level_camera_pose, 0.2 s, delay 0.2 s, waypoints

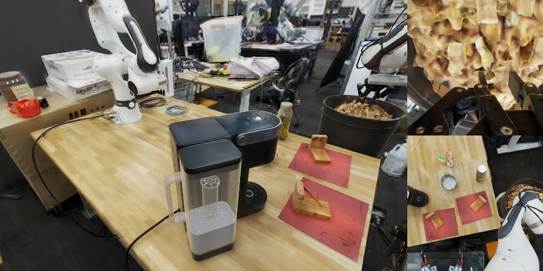R 792 365 937, 13 97 23, -91 2 41, 33. Camera 542, -1 50 87, 100 2 0
R698591484513597523409502541033

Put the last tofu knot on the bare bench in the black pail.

R695593486510597522410500543048
